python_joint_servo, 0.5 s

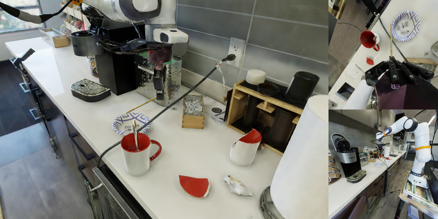R joints 2 18 -10 -96 -7 109 40, 618 -104 204, -11 -14 -98, 70 69 -18, 5. Camera 246 -586 547, 53 65 -54, 78 -62 1
arm.servo_j([0.041, 0.306, -0.170, -1.668, -0.116, 1.897, 0.694])
arm.gripper.move(0.005)

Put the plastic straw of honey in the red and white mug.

arm.servo_j([-0.049, -0.127, -0.277, -2.102, -0.158, 2.080, 0.888])
arm.gripper.move(0.000)
